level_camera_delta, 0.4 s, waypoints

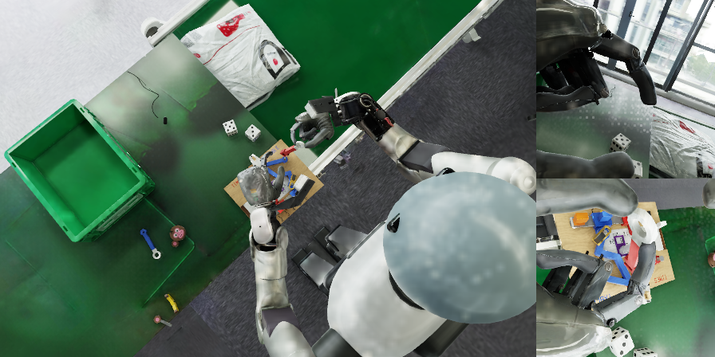R 91 996 288, -34 9 -94, -88 31 35, 25, tips 91 101 104, 39 140 134, 15 103 70, -4 109 76, -20 105 68. L 15 972 224, 26 59 76, 51 59 -63, 43, tips 96 -101 97, 41 -152 135, 15 -102 70, -3 -112 70, -17 -107 70. Camera 1236, -1 98 18, 100 1 0

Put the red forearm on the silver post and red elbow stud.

R481480490487498508475t500499500i500500500 L500500501500500500505t500500500i500500500m500500500
